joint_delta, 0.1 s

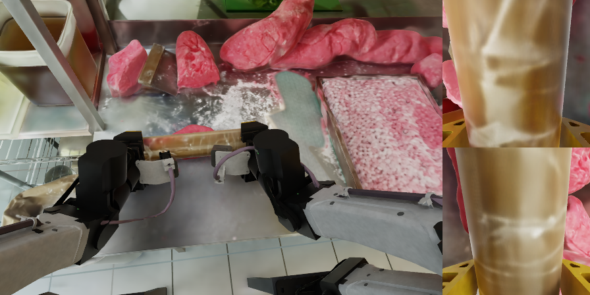R joints 27 85 19 32 13 -77, 329 -106 57, 82 17 -54, 55 1 84, 58. L joints -20 83 17 31 -7 77, 325 138 48, 81 -15 -57, -58 -2 -82, 58. Camera 58 5 561, 45 -9 -89, -10 -99 5

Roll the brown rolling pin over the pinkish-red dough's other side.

R477495579261452523459 L520493584257541500460
